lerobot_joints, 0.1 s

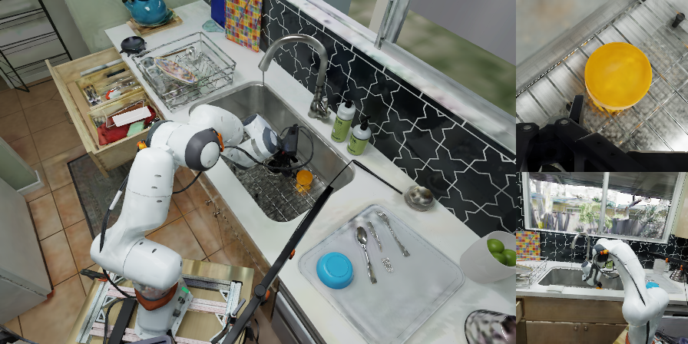R joints -11 45 -19 -100 -43 152 -78, 593 -403 111, 0 -60 -80, -100 -1 1, 85. Camera -243 -364 1238, 58 9 -81, 16 -99 0
{"j1.pos": -11.4, "j2.pos": 44.8, "j3.pos": -18.8, "j4.pos": -100.4, "j5.pos": -42.7, "j6.pos": 152.1, "j7.pos": -77.9, "grip.pos": 96}

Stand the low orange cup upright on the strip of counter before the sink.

{"j1.pos": -11.6, "j2.pos": 47.3, "j3.pos": -18.8, "j4.pos": -98.5, "j5.pos": -41.9, "j6.pos": 152.0, "j7.pos": -76.0, "grip.pos": 95}
